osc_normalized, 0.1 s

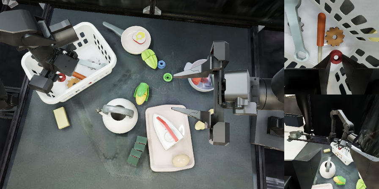R -2 -72 342, -1 98 -22, 99 3 12, 60. L 103 288 68, -13 0 -99, -97 22 13, 20. Camera -115 -6 712, 27 1 -96, 10 -100 2

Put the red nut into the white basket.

[0.000, 0.000, 0.000, 0.000, 0.000, 0.000, -0.40, 0.006, 0.007, -0.032, 0.060, 0.052, -0.048, 0.91]
